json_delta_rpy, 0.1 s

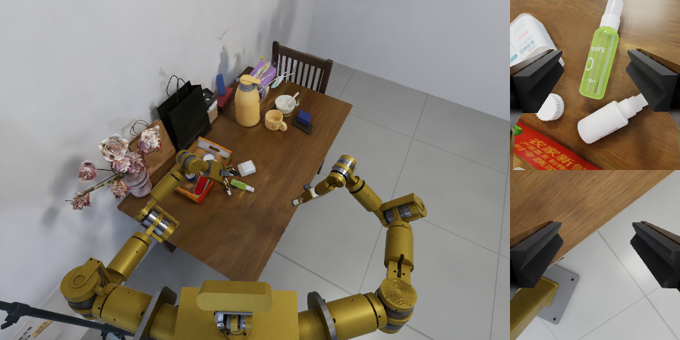R 496 -245 135, 25 18 -95, 42 -91 -6, 64. L 639 69 67, 21 -53 -82, -95 9 -30, 60. Camera -124 -40 1334, 55 1 -83, 3 -100 1

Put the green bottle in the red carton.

{"right": {"grip": 0.71}, "left": {"position": {"x": 1.5, "y": -0.4, "z": -3.9}, "grip": 0.67}}
